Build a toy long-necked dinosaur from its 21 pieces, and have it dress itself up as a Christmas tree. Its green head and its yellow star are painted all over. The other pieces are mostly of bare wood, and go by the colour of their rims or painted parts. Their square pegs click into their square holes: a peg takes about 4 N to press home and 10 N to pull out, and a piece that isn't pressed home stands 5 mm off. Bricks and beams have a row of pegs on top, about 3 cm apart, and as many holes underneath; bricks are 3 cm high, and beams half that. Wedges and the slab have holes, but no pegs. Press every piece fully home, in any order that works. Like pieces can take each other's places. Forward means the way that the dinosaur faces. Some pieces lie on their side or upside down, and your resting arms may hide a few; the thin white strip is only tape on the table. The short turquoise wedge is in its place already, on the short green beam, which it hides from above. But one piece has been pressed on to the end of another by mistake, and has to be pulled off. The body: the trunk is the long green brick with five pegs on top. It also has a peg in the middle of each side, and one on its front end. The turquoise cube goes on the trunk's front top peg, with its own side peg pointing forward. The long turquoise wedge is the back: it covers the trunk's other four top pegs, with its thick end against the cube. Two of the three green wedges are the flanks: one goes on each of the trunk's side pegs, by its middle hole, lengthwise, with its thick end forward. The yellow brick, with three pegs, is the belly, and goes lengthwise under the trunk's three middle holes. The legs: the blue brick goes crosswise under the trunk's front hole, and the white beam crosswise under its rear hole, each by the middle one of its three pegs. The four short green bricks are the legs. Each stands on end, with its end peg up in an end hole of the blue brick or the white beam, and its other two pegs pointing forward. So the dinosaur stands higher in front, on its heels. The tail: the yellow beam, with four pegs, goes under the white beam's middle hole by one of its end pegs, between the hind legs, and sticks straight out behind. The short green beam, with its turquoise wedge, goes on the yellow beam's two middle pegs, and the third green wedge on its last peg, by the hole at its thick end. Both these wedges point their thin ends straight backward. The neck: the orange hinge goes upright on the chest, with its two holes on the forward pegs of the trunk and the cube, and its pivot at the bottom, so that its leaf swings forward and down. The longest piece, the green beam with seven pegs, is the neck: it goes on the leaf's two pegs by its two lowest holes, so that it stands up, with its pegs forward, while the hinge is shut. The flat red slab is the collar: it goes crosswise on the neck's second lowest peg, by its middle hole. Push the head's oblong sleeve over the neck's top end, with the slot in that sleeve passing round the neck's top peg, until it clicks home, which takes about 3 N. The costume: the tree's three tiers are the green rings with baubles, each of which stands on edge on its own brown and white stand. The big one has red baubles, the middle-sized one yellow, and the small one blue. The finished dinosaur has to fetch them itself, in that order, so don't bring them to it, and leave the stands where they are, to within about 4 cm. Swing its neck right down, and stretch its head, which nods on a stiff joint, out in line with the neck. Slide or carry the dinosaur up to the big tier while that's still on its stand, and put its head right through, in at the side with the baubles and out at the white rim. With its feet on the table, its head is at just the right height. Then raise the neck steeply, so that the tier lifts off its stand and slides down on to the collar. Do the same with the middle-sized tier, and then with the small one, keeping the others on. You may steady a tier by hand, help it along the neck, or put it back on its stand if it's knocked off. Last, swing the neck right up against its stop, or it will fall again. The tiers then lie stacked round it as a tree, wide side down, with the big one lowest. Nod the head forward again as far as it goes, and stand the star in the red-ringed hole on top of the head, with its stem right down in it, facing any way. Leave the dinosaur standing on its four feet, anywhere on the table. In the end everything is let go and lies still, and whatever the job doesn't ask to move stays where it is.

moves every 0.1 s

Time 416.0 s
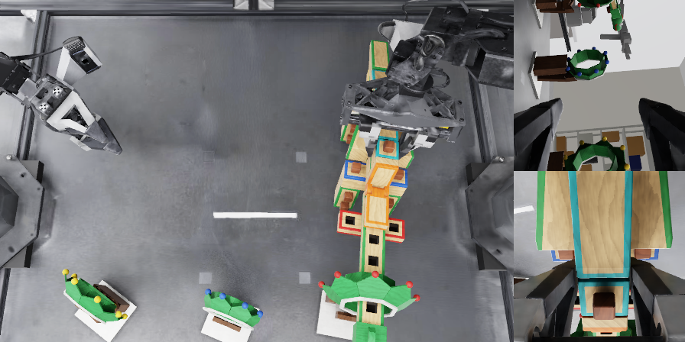C573 R544659304494594466598499481031 L443669313581494441492400499056

R466460512479508507490
R457458514480509508490
R454458515481509508490
R454458515481509508490
